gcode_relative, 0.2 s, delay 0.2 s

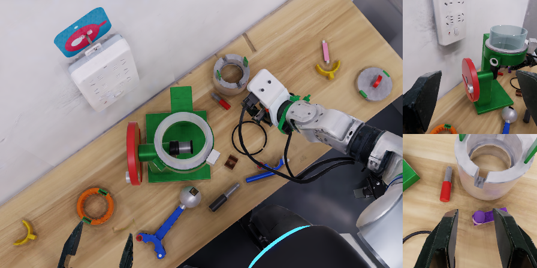R 300 -191 40, 70 18 -69, 24 -97 -2, 30. L 225 167 244, 62 -78 -6, -78 -62 1, 70. Camera 127 59 1050, 17 -12 -98, -60 -80 0

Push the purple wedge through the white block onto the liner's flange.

T1 G91 G1 X0.3 Y-0.5 Z-0.2 A0.0 B0.0 C0.0 S26.3
